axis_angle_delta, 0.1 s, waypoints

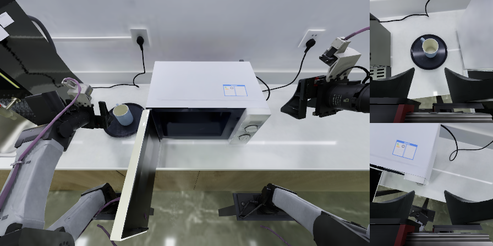R 238 -328 341, 75 21 -63, 26 -97 -2, 86. L 301 361 198, 84 -10 -53, -12 -99 0, 86. Camera -48 12 668, 56 0 -83, 0 -100 0

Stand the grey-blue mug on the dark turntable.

right position: 0.0 0.0 0.0; rotation: -0.41 0.31 0.86 0.6; gripper: 8.7
left rotation: 0.25 0.94 -0.23 1.1; gripper: 8.7
